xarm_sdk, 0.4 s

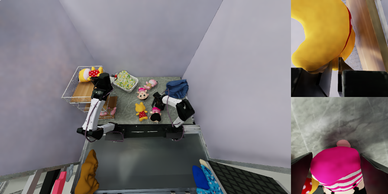R 231 -144 41, 19 -1 -98, -40 -91 -7, 86. L 292 398 475, 71 68 -18, -30 6 -95, 12. Camera -174 10 971, 52 -2 -86, -2 -100 1
right.set_servo_cartesian([231.4, -143.7, 41.0, -175.9, -10.1, -24.3])
right.set_gripper_position(850)
left.set_servo_cartesian([291.7, 397.6, 474.5, -100.6, 14.1, -49.1])
left.set_gripper_position(119)

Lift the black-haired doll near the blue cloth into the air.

right.set_servo_cartesian([224.4, -149.6, 30.7, -178.4, -10.6, -24.3])
left.set_servo_cartesian([292.5, 402.9, 473.1, -100.1, 13.8, -47.0])
left.set_gripper_position(0)
